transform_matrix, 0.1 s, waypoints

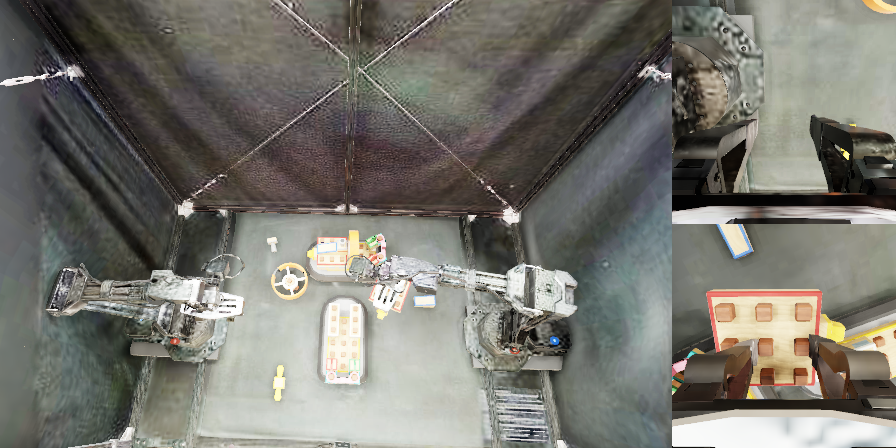R 81 -120 176, -2 -3 -100, -93 38 0, 45. L -2 334 200, 0 -1 -100, 0 -100 1, 45. Camera -219 19 1228, 44 2 -90, 3 -100 0
right matrix: -0.377 -0.926 -0.017 0.081 -0.926 0.377 -0.029 -0.120 0.033 0.005 -0.999 0.176; gripper: 0.045
left matrix: 1.000 -0.003 -0.002 -0.002 -0.003 -1.000 -0.009 0.334 -0.002 0.009 -1.000 0.200; gripper: 0.045

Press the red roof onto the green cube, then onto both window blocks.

right matrix: -0.541 -0.841 -0.010 0.078 -0.841 0.541 -0.007 -0.104 0.012 0.005 -1.000 0.182; gripper: 0.000
left matrix: 1.000 -0.010 -0.009 -0.001 -0.010 -1.000 -0.008 0.333 -0.009 0.008 -1.000 0.201
